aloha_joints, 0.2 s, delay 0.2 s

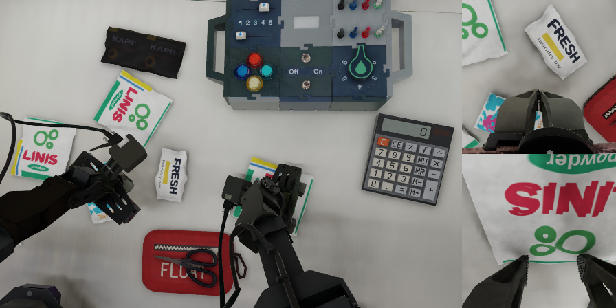R joints 26 27 37 -24 41 -28, 270 -213 20, -7 -31 -95, 97 -25 1, 45. L joints -27 14 37 -5 32 21, 303 124 75, 8 -10 -99, -71 -71 1, 0. Camera 297 -187 860, 9 13 -99, 4 -99 -13
[-0.474, 0.244, 0.650, -0.089, 0.552, 0.362, 0.00, 0.454, 0.479, 0.646, -0.423, 0.708, -0.489, 0.67]

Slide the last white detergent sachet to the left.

[-0.474, 0.244, 0.650, -0.089, 0.552, 0.362, 0.00, 0.571, 0.537, 0.485, -0.327, 0.799, -0.451, 0.67]
